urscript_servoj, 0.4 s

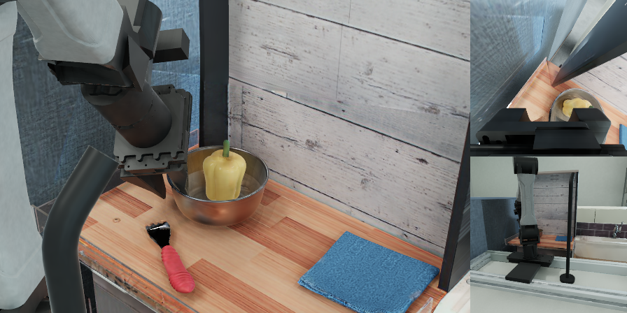R joints 31 94 44 -3 9 -7, 321 154 23, 60 17 -78, 51 -84 20, 26. Camera -150 -364 487, 64 57 -51, 67 -75 0
servoj([0.5378, 1.6397, 0.7693, -0.0441, 0.1554, -0.1225])
rq_move(164)

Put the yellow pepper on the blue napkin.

servoj([0.4569, 1.4446, 0.9833, -0.4124, 0.0418, -0.1681])
rq_move(99)
